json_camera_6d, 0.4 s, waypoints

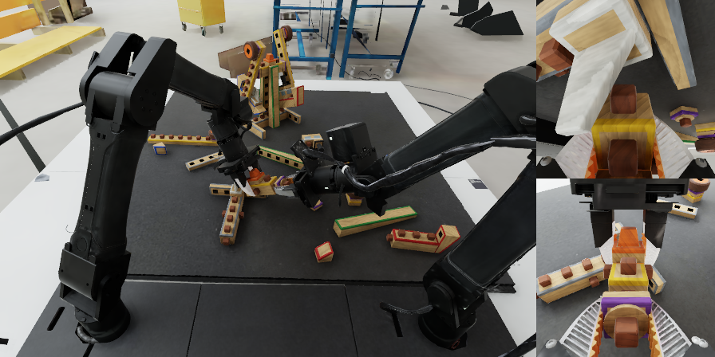R 38 15 657, -73 10 68, 53 -55 65, 31. L -35 20 725, 43 84 34, 54 -54 64, 31. Camera 557, 1 -77 -64
{"right": {"position": [0.038, 0.015, 0.657], "rotation": [-0.437, -0.830, -0.347, 0.526, -0.548, 0.650], "gripper": 0.031}, "left": {"position": [-0.035, 0.020, 0.725], "rotation": [-0.723, 0.089, 0.685, 0.542, -0.540, 0.643], "gripper": 0.031}}

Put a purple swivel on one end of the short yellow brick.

{"right": {"position": [0.035, 0.015, 0.660], "rotation": [-0.433, -0.834, -0.343, 0.531, -0.543, 0.650], "gripper": 0.020}, "left": {"position": [-0.029, 0.019, 0.720], "rotation": [-0.706, 0.107, 0.700, 0.550, -0.539, 0.637], "gripper": 0.019}}
